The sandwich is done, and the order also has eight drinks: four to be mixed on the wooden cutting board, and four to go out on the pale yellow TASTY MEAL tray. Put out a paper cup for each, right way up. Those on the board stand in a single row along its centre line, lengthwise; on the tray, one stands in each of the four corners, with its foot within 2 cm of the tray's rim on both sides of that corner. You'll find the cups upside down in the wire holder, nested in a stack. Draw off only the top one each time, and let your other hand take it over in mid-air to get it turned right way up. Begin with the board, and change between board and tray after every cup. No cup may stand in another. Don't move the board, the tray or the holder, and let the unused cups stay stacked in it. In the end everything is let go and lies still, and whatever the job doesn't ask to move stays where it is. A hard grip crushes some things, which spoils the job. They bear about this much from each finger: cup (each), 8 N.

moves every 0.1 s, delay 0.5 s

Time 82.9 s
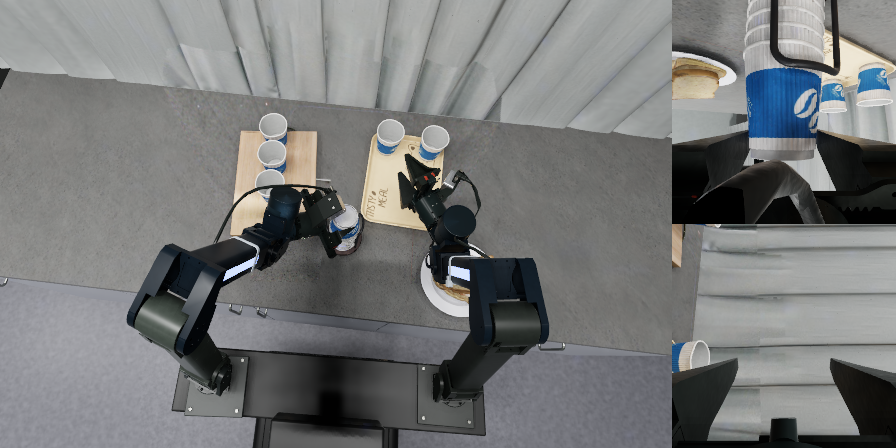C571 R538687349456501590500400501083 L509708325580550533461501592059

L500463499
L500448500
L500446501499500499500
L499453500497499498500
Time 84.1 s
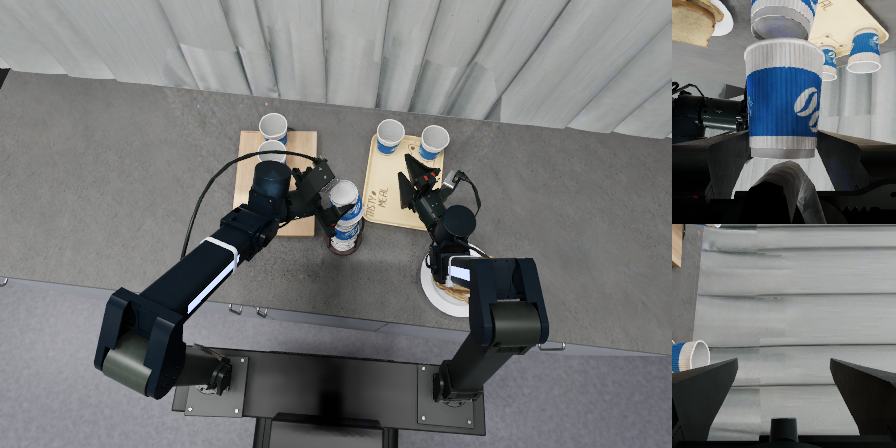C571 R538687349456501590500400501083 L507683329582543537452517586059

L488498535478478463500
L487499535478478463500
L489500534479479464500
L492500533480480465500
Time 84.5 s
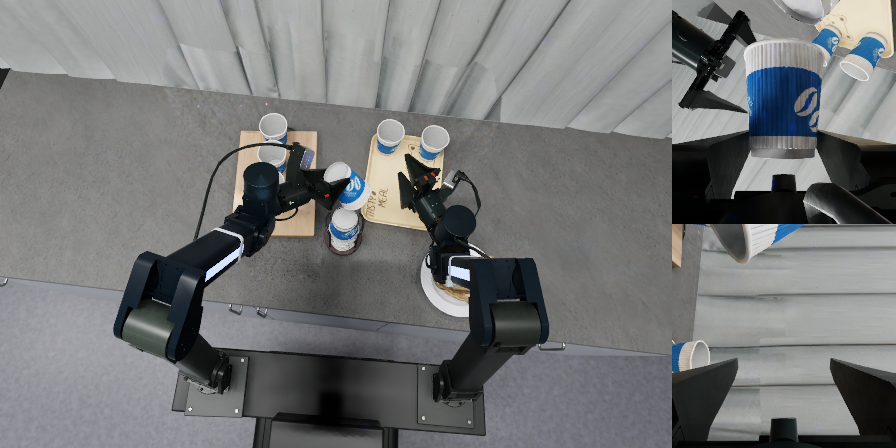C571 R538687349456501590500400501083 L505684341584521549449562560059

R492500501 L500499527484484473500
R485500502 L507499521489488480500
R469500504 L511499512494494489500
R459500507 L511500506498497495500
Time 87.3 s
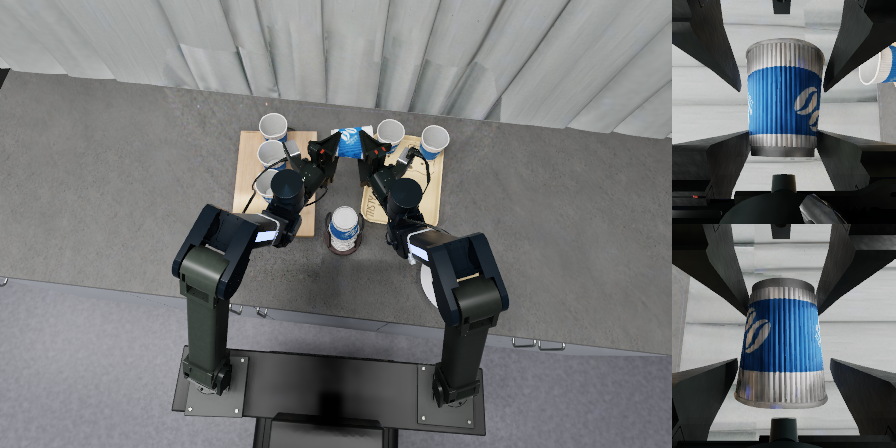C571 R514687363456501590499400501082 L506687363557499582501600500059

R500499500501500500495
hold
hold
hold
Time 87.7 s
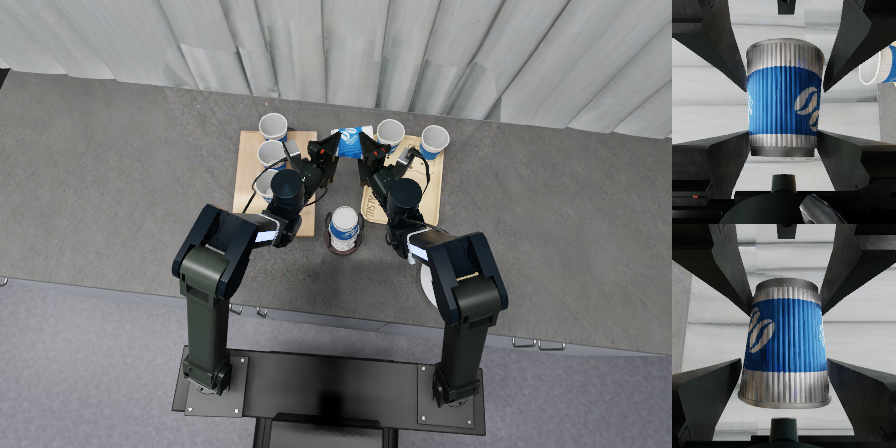C571 R514688363456501590499400501075 L506687363557499582501600500059

L500500500499500500525
L500500500499500500525
L500500500499500500514
hold
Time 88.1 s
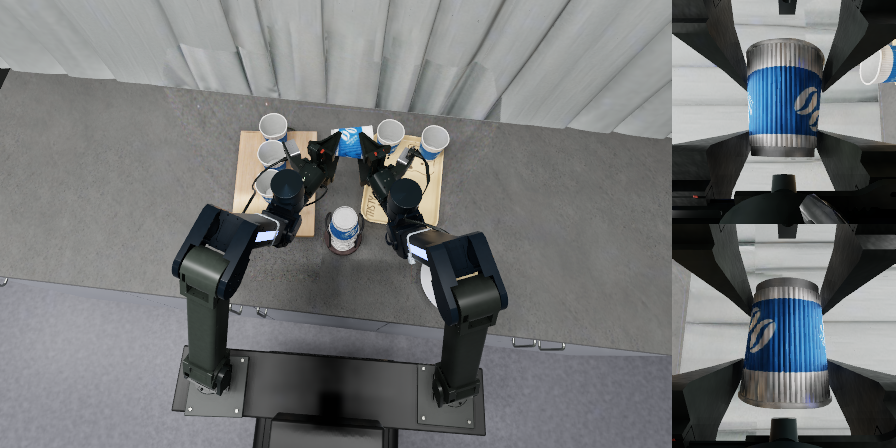C571 R514688363457501590499400500072 L506687363557499582502600500059

hold
hold
hold
R501501500
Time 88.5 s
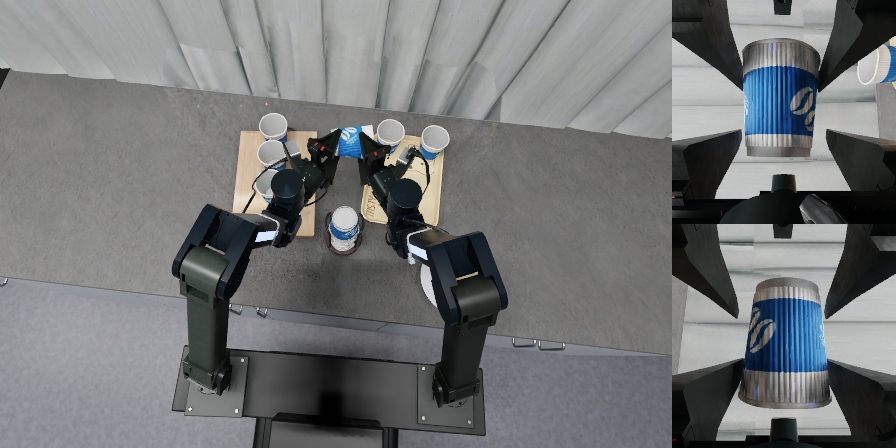C571 R514687363457500590499400500072 L506688363557500582501600499082

L500500499
R512502498502497492500 L494500492
R522504497505494484500 L488500485
R531512495510490470500 L475500480
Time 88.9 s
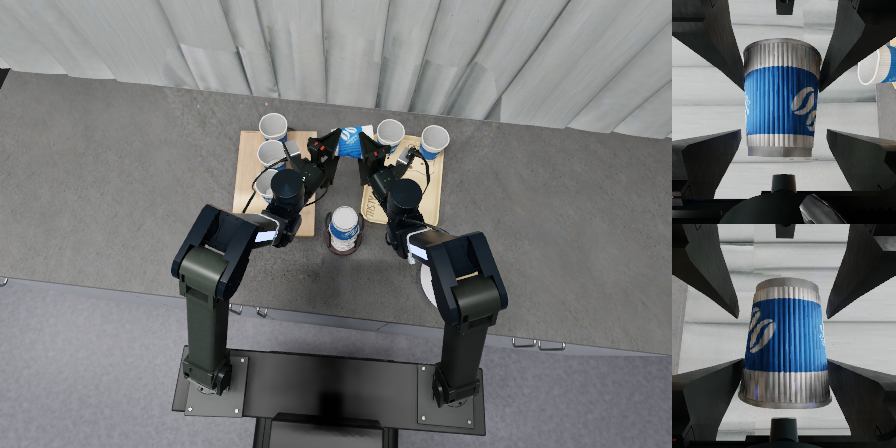C571 R514687363457500590499400500072 L506687363557500582501600499082

R530518491515486460500 L464500478
R520529485517482453500 L456499482
R512533483518480451500 L454499486
R509536482518480450500 L465499490
R509536482518480449500 L477500493
R512536483518481450500 L491500495
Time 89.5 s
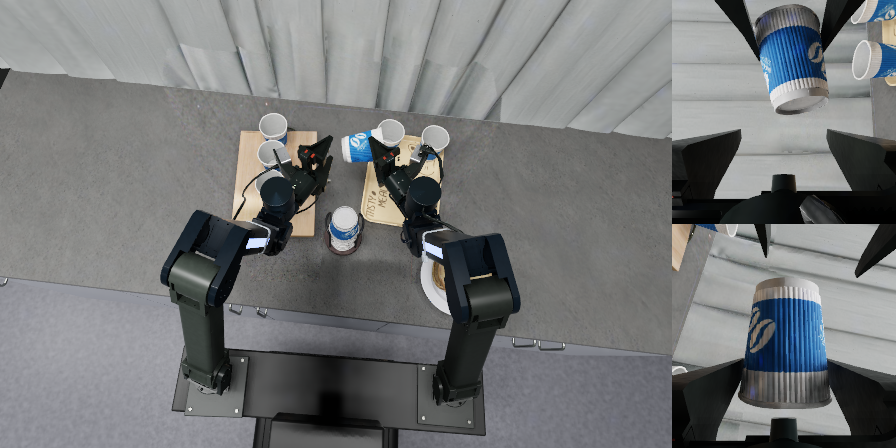C571 R523691362449506586474404492072 L499688358557501582501600498082

R513536484518481451500 L497500497
R508538486515485461500 L501500497
R505541488512489470500 L501500498
R500540491507494483500
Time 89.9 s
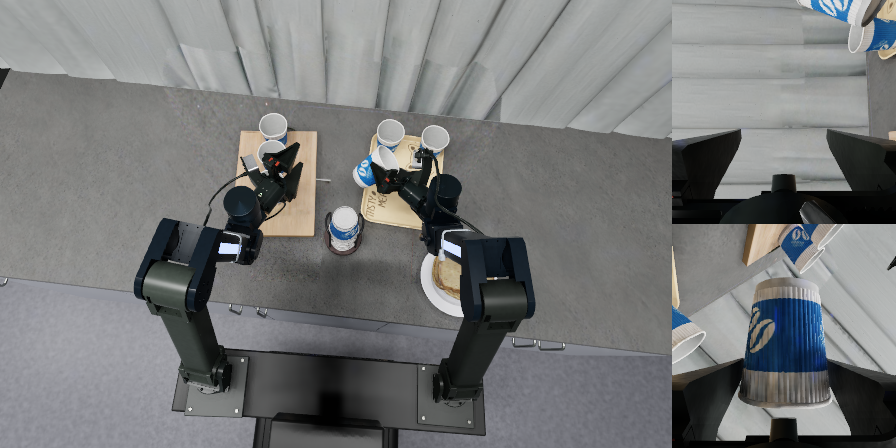C571 R528704356439526575430438465072 L482687354556500583502600499082

R496535494504497492500
R496521498503499498500
R498511500
R499503501
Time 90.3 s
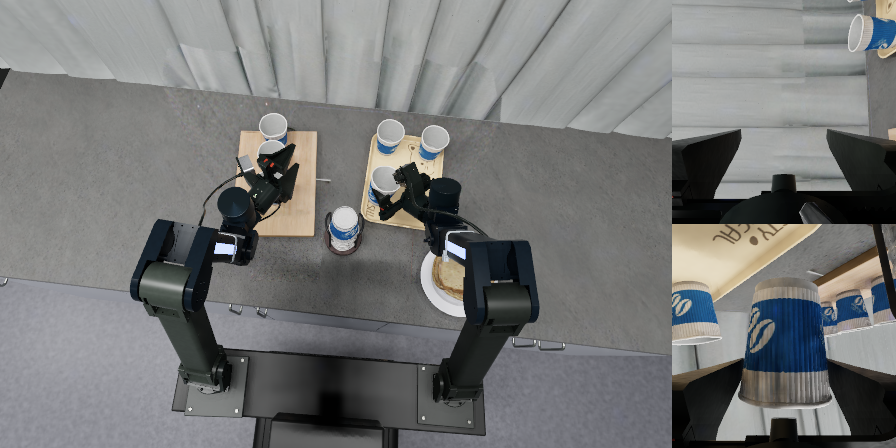C571 R532718350444547568420489441072 L481687354557500582502600499082

hold
hold
hold
hold
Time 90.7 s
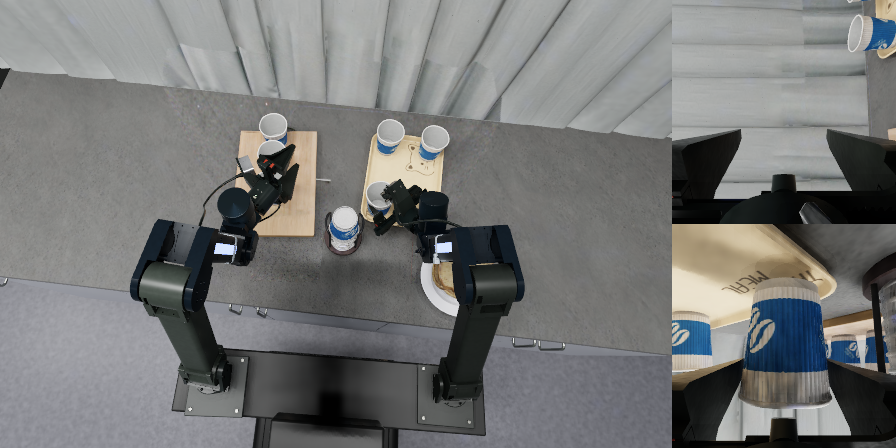C571 R531731347446551567422500437072 L481687354557500582502600499082

R501503501
R501506502
R500507502
R499505503
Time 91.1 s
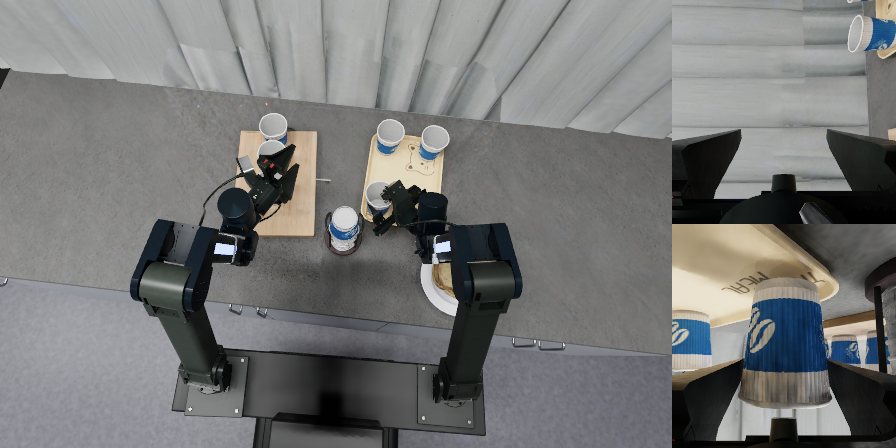C571 R531731347446550568422501437072 L481687353557500582502600499082

R499503504
R500502503
hold
hold
hold
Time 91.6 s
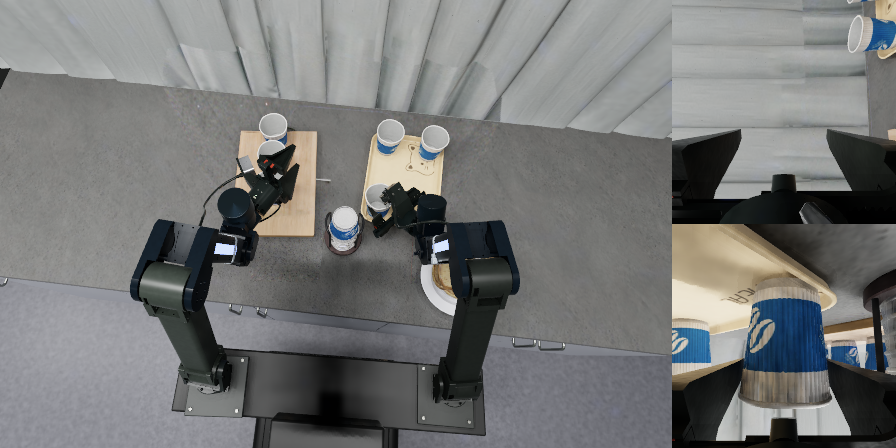C571 R531734347446550567422500437072 L481687353557500582502600499082

hold
R500501500499500500512
R500501500499500500512
R500500500499500500507
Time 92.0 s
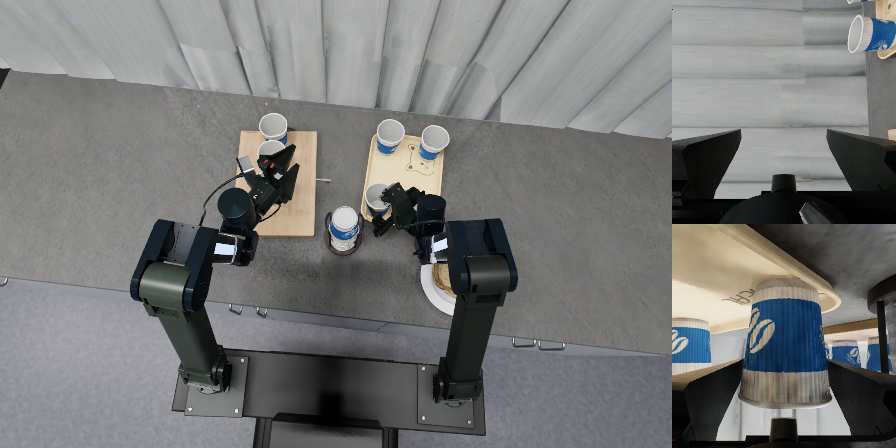C571 R531735348446549568422501437072 L481687353557500582502600499082

hold
hold
hold
hold
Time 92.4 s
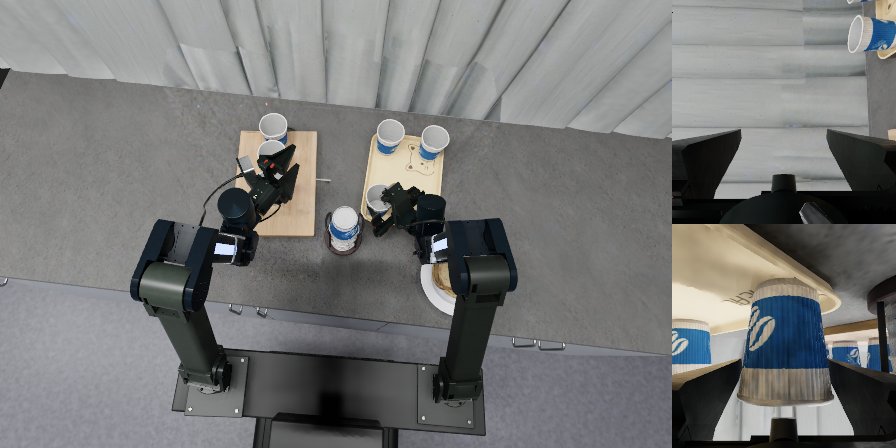C571 R531735348446550568422500437079 L481687353557500582502600499082

hold
R505493495
R509487489
R516475475501499500500
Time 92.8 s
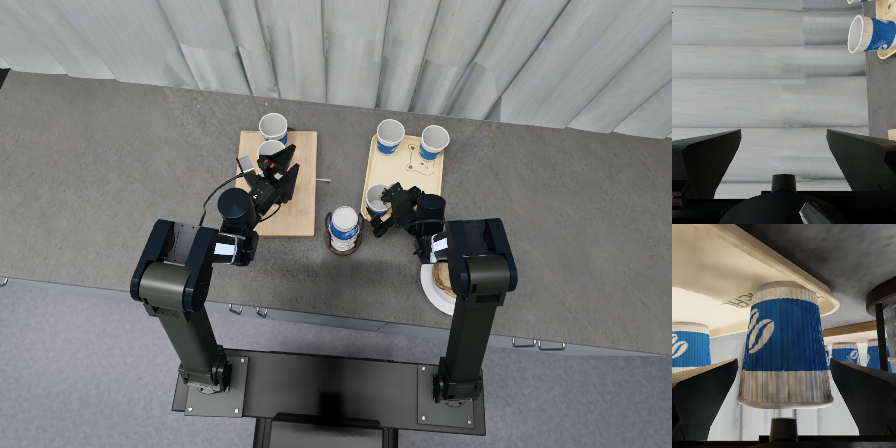C571 R531735347446550567422500437082 L481687353557500582502600499082

R521467464501497500500
R508459455501491500500
R492457450500487500500
R473458446498482500500
R465461445498480499500
R461474459497482499500
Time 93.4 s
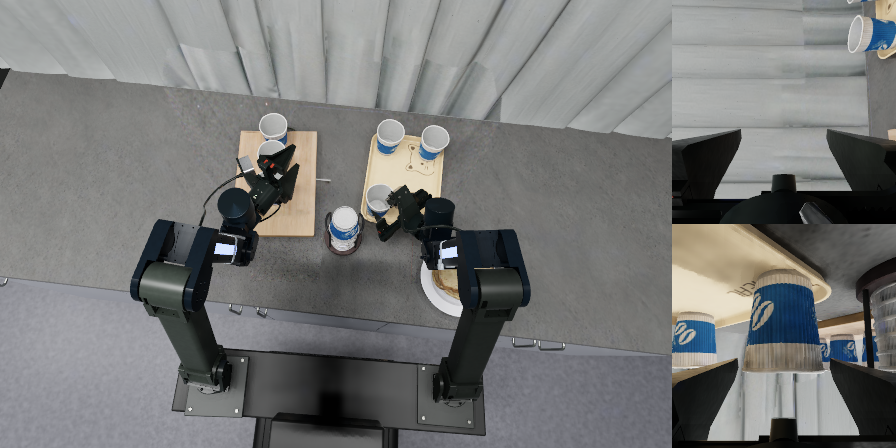C571 R535728342446550568422500438082 L481687353557500582502600499082

R463486474497485500500
R472496492498491500500
R479498503500495500500
R489500504
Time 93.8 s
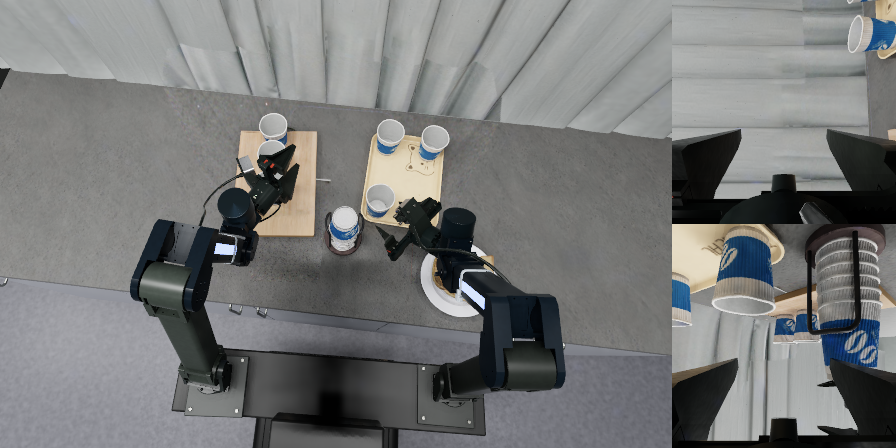C571 R531709325436548560432502426082 L481687353557500582502600499082

R497499503
R500499502
hold
hold
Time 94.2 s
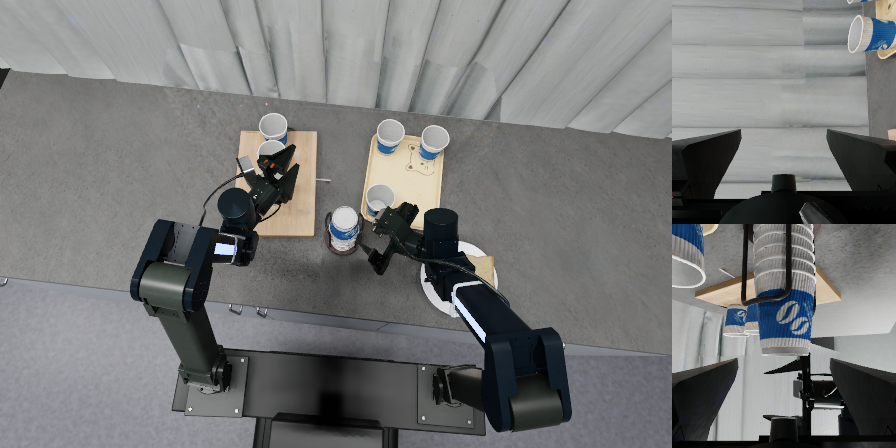C571 R517704317427550546447500415082 L481687353557500582502600499082

R500498501
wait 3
R493504504500500500495
R486508507500500501495
R479514511500500500495
R475516514500500500495
R479513513501501500495
R484510510501501500495
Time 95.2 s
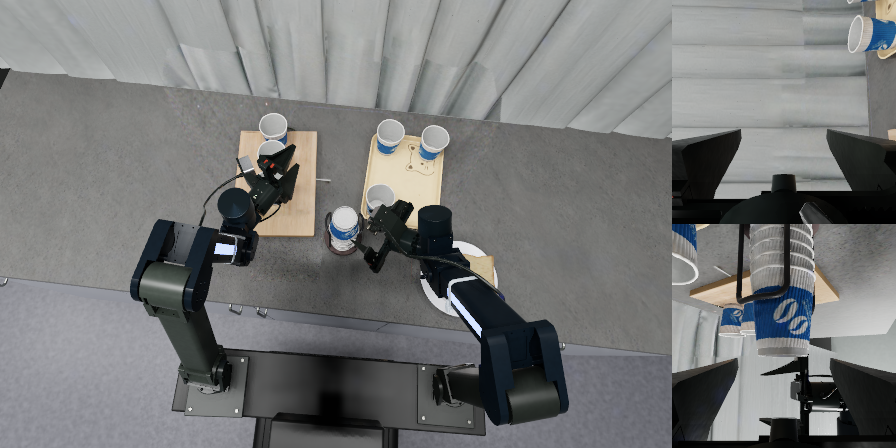C571 R516704318427550546447500415082 L481687353557500582502600499082

R492505506501501500495
R497502503500501500495
R500501501500500500495
R500501500499500500495
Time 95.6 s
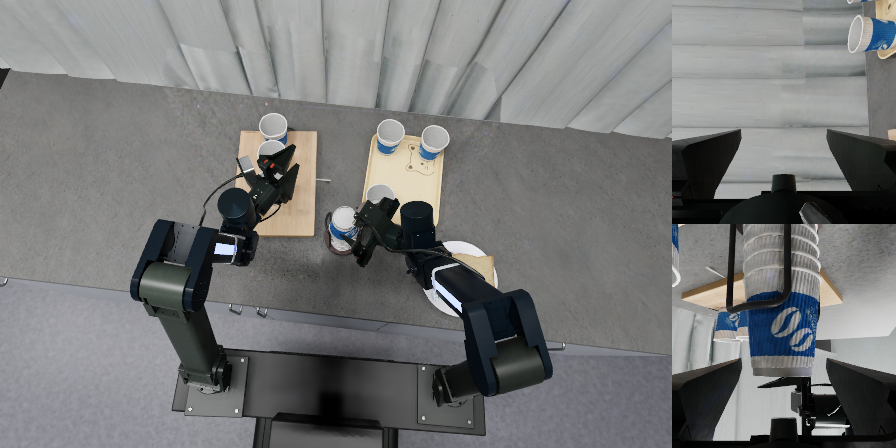C571 R507710323427550545447500415074 L481687353557500582502600499082

R500502499499500500495
R500502499499500500495
R500502499499500500495
R500502499500500500495
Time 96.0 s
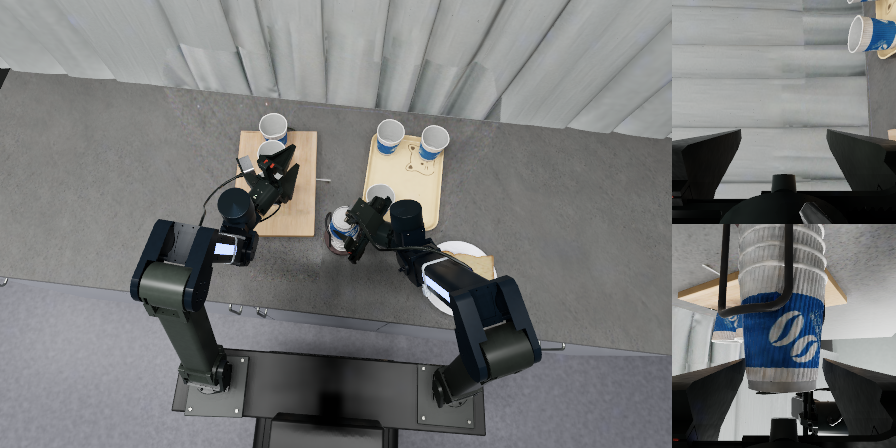C571 R505711325427550546447501415068 L481687353557500582502600499082

hold
hold
hold
hold
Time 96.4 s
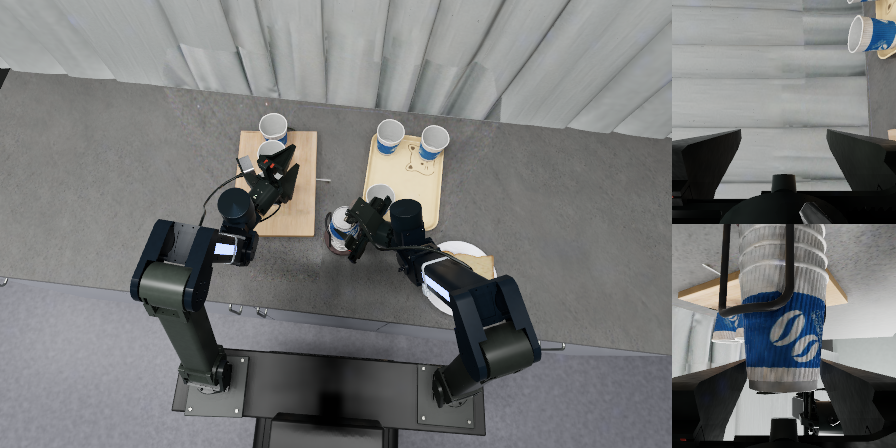C571 R505711325427550546447501415062 L481687353557500582502600499082

R500492499
R500483499
R500463499
R499447500
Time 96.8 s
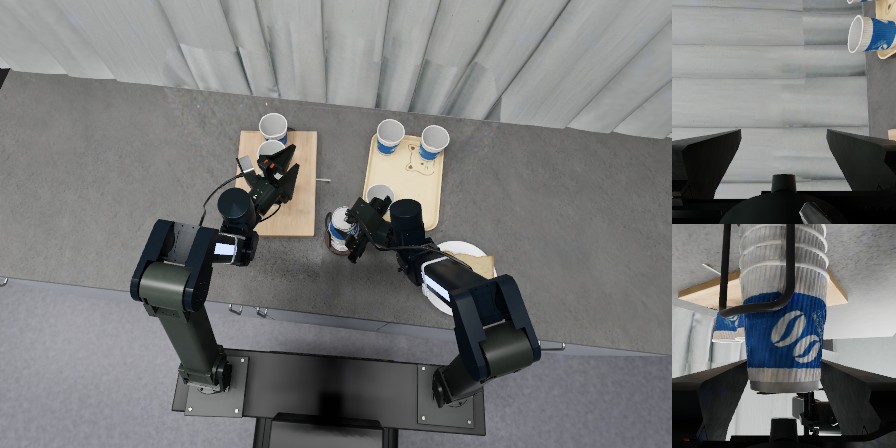C571 R505711325427550547447501415059 L481687353557500582502600499082

R500445500499500502500
R501452500497501503500
R504468507492506511500
R507479514489510518500
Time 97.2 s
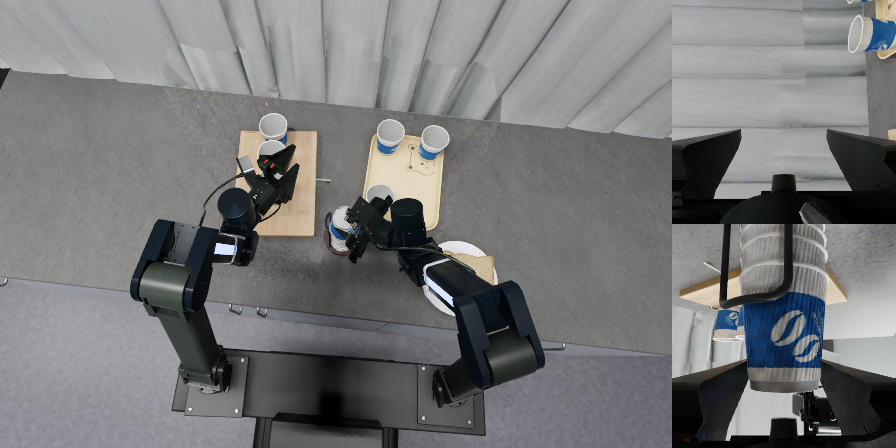C571 R505708325427550547446501416059 L481687353557500582502600499082

R510488524485515527500
R511493529482518534500
R511495532481520537500
R511491533482521539500
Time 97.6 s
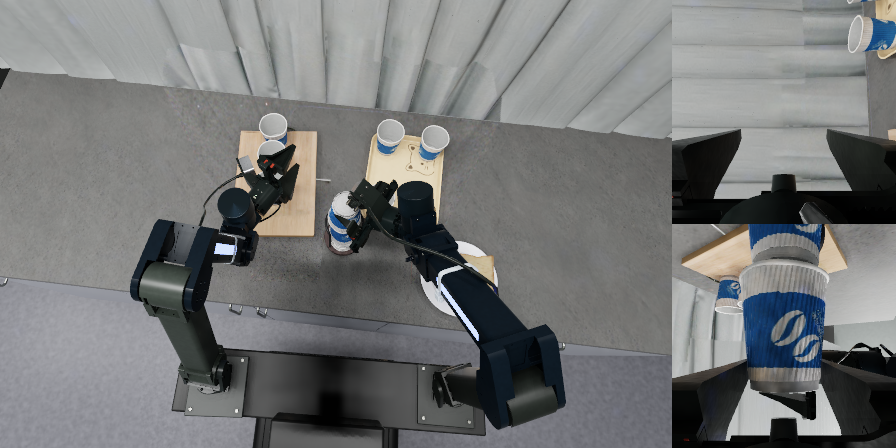C571 R505689326426548547445498416059 L481687353557500582502600499082

R512490533482521539500
R515491534482522539500
R516493535482522538500
R516494534481522538500
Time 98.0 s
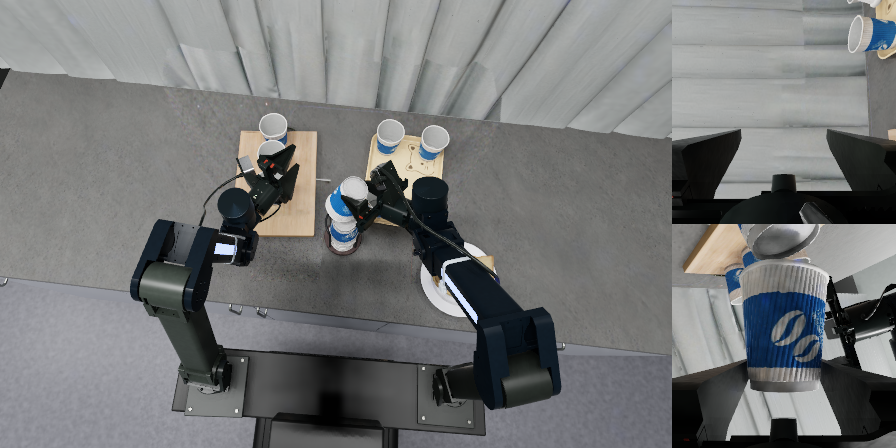C571 R509687334423532555436462433059 L481687353557500582502600499082

R514493534482521537500
R513493534483521537500
R504495527487517529500 L507500500
R497497522491513521500 L515500500
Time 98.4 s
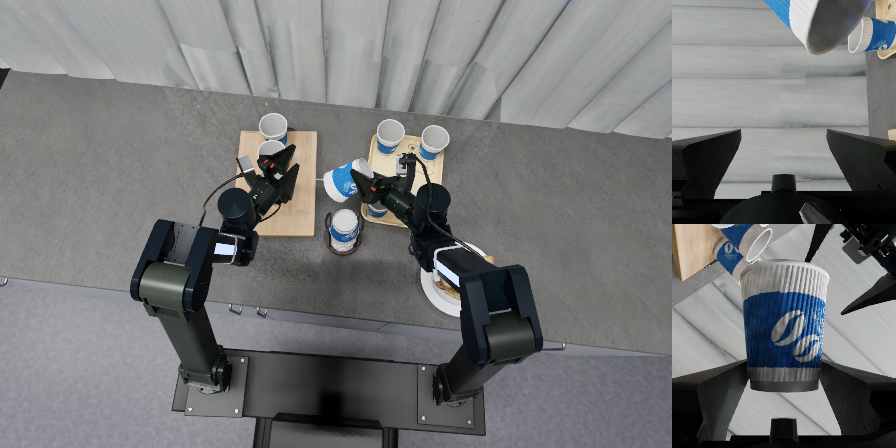C571 R514687346430512571450421464059 L481687353557500582502600499082

R491496514496507511500 L530499502
R491498509499504505500 L540500504
R495498505 L542502509
R499499503 L537503515
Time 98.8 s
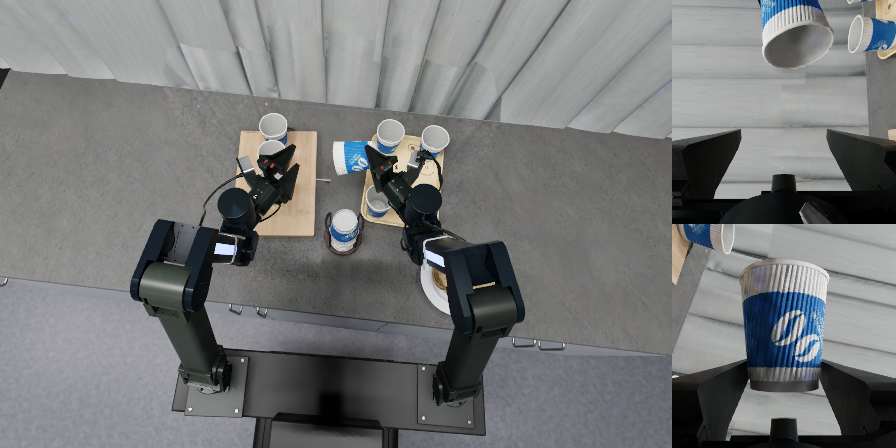C571 R519688358449503586485401494059 L481687353557500582502600499082

R502497503 L527503523
R502497502 L521504527
R501498502 L512504523
R501498502 L508504516
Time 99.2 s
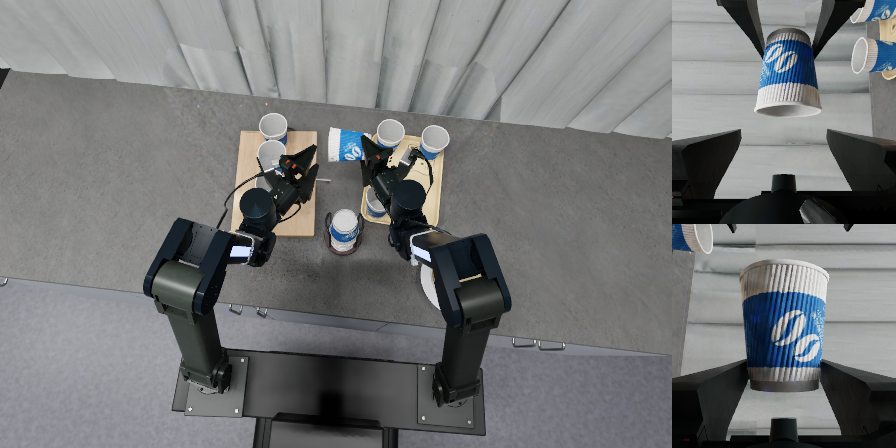C571 R515688362455501590499400501059 L495686353559499581503600500082

R501498502 L504503509
L501504504
L499504502
L499503502
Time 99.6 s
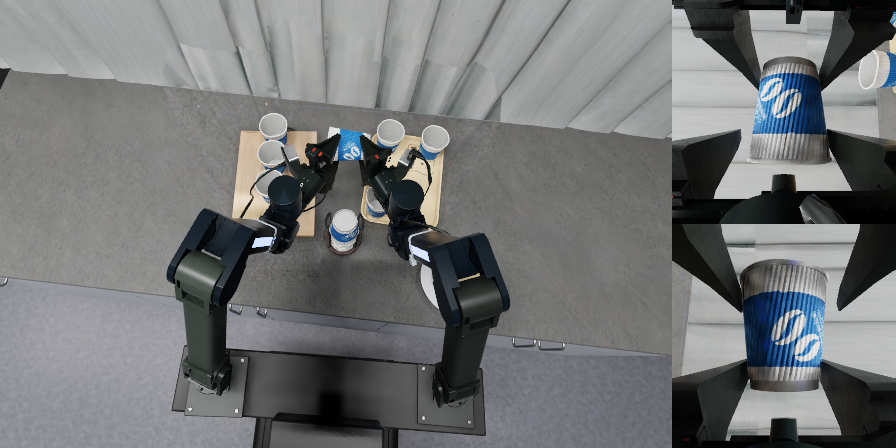C571 R514688362456501590500400501059 L506686360558499581502600500082

L499503502
L499503502
L499502502
hold
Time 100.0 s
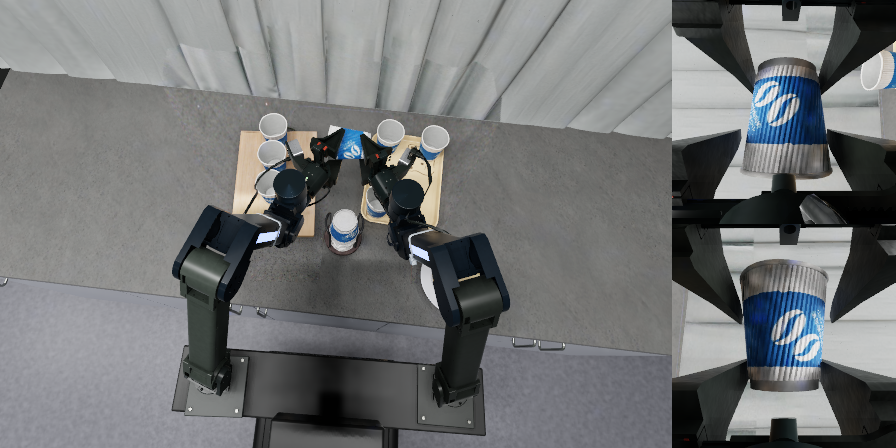C571 R515687363457500590500400500059 L508686363558499582502600499082

hold
hold
hold
L500501500500500500495
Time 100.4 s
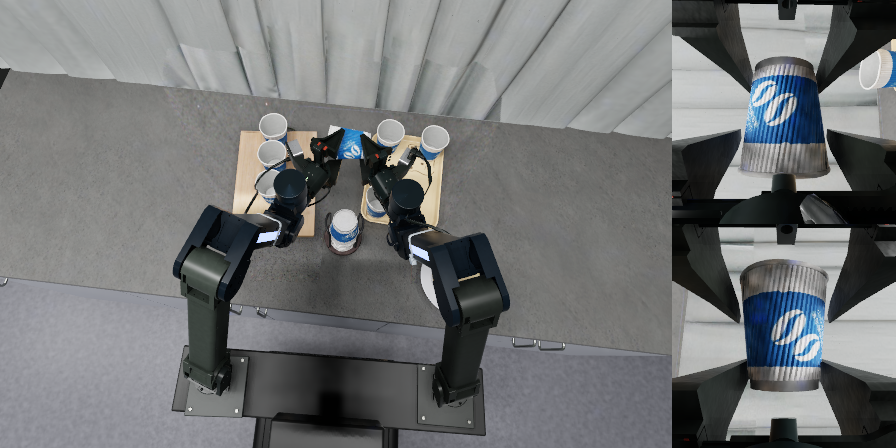C571 R515687363457500590499400500059 L507687363558500582502600499082

L500500500500500500495
L500500500501500500495
L500500500501500500495
L500499500501500500495
L500499500500500500495
L500499500500500500495
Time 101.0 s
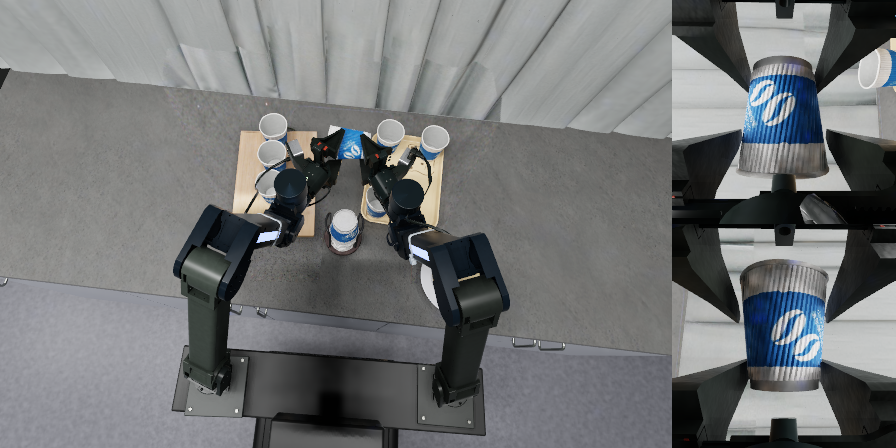C571 R515687363457500590499400500059 L507687363557500582501600499080

hold
hold
R500499500500500500524
R500499500500500500524
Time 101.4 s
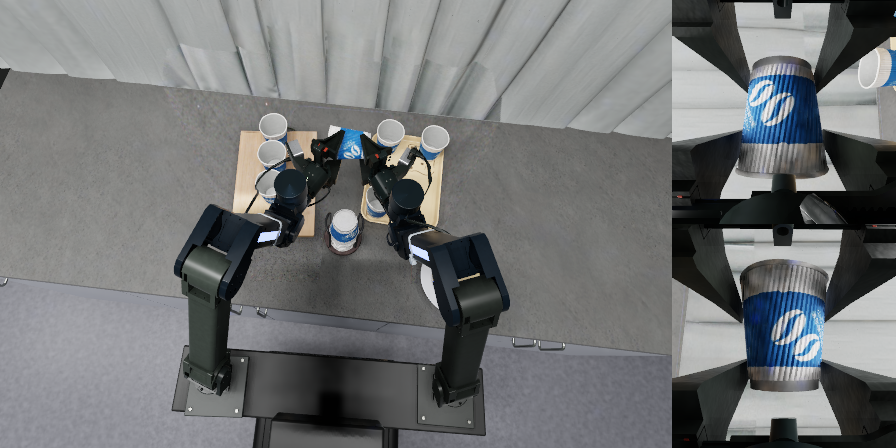C571 R515687363457501590499400500059 L507687363557500582501600499073

R500500500500500500514
hold
hold
hold
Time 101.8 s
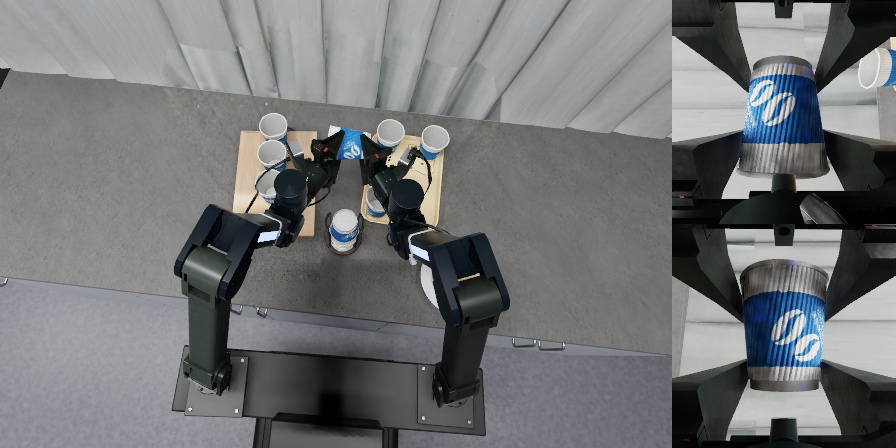C571 R515687363457501590499400500064 L507687363557500582501600499072

hold
R500500499
R501500498 L499500500
R506500491 L489501500501501506500
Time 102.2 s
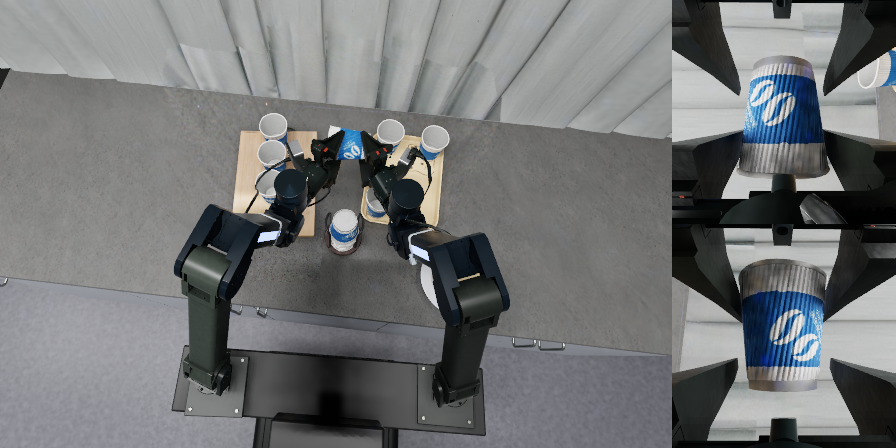C571 R515687363457501590499400500082 L507687363557500582501600499072

R510501484 L479503499503502513500
R523500478 L464511491505503527500
R532499474 L457521481506505538500
R541498477 L455530471508507546500
R543497480 L457537463509508550500
R533498485 L458540459509508552500
R521498490 L457538460510508552500
R507499493 L456537461510508552500
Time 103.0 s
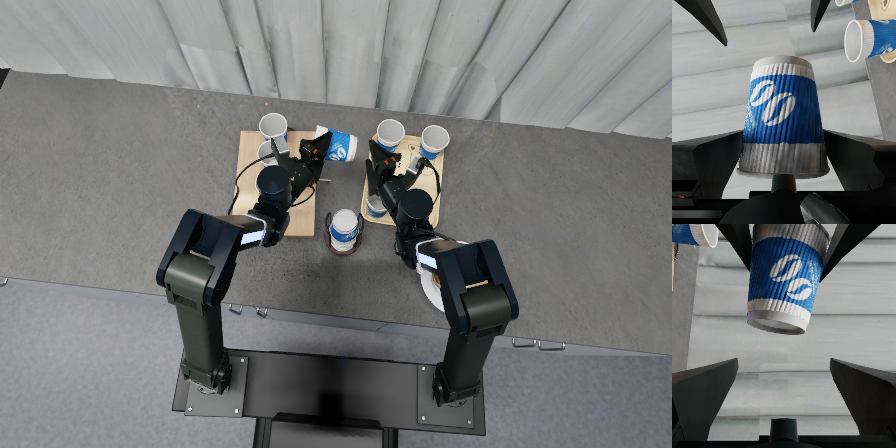C571 R521688356458502591499400501082 L497689362557508581479598504072

R500499495 L455537462510507552500
R498499497 L463539470508506543500
R498499497 L471540479507505534500
R498499497 L484537491505503519500
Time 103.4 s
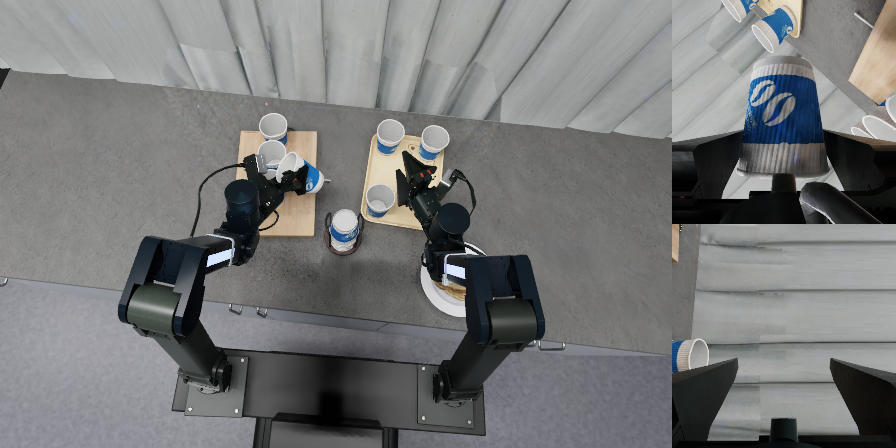C571 R537687350459501591499400500082 L478701349552533579429567519072

R499500498 L492533499504501509500
L498524504503501503500
L499518504
L500511504
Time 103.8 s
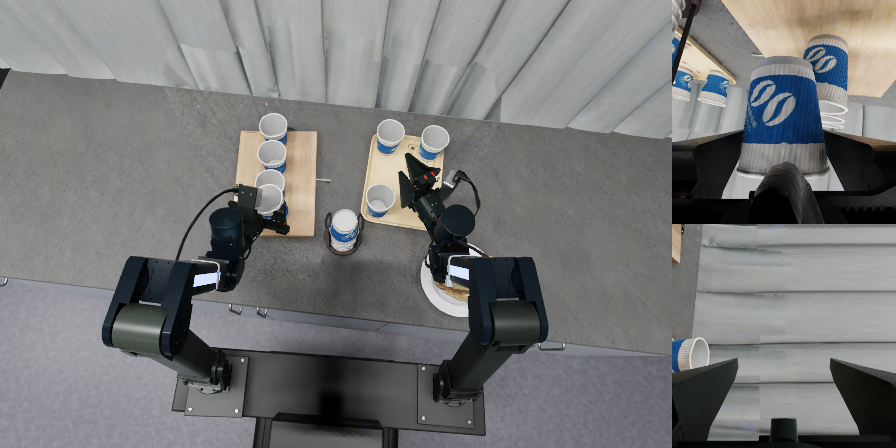C571 R538687349458501591499400500082 L462716336535550580406515531072

L500509501
L500506500
L501503500
hold
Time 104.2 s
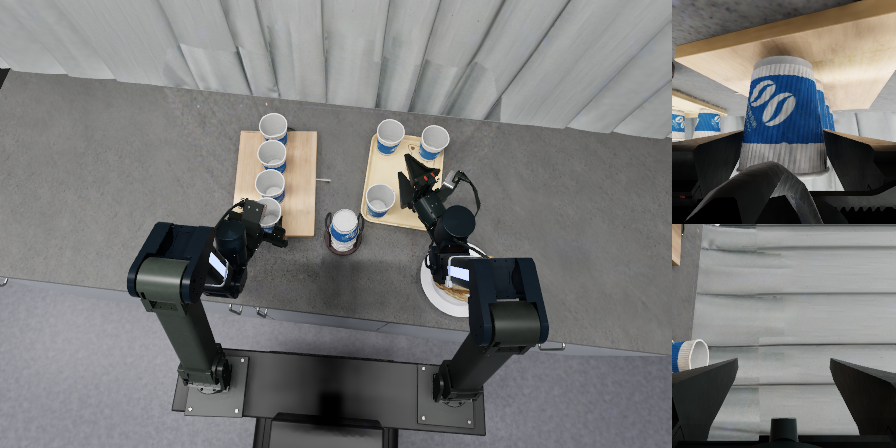C571 R538687349457500590499400500082 L458729335530552580406501534072

hold
L501501498
L501501498
L501501498
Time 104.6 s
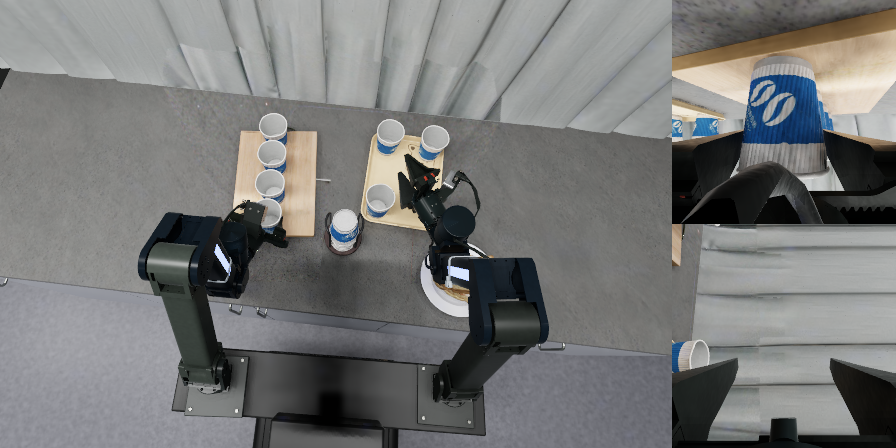C571 R538687349457500590500400500082 L458732336530551581406501534072

L501501498
hold
hold
hold
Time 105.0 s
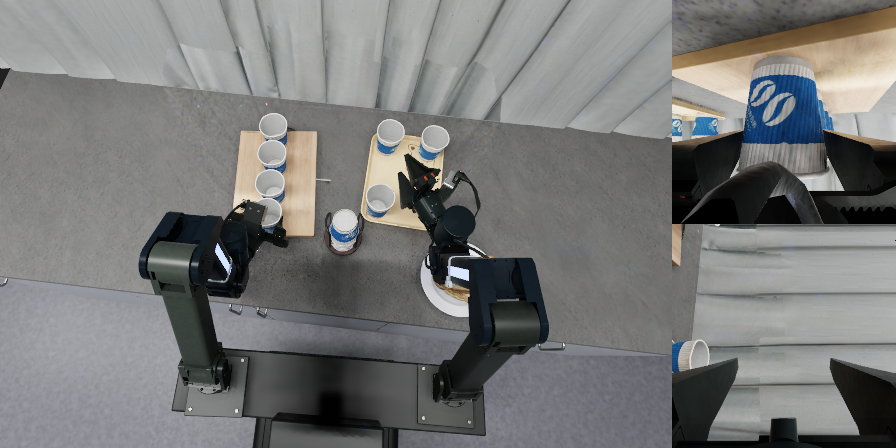C571 R538687349457500590500400500082 L458732336530550581406501534072

hold
L500500500500500499512
L500500500500500500512
L500500500500499500507
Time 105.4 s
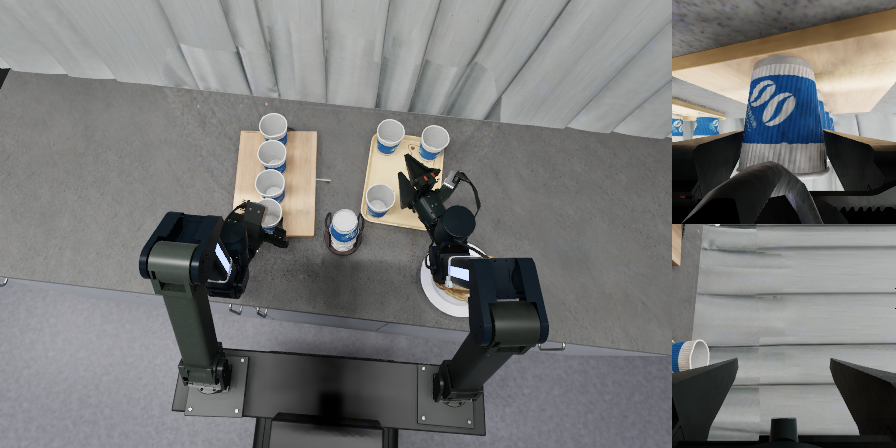C571 R538687349457500590500400500082 L458732336530551581406501534072

hold
hold
hold
hold
hold
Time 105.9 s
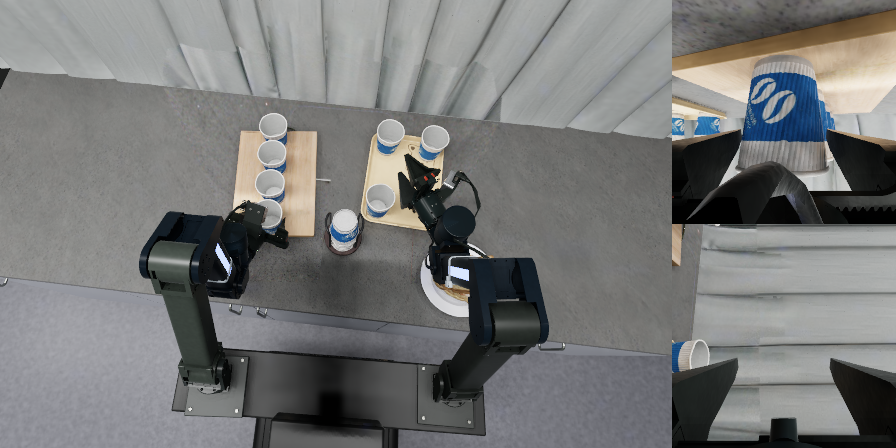C571 R538687349457500590500400500082 L458732336531550581406501535082

L499497496
L497494493
L494482482501501500500
L491473471
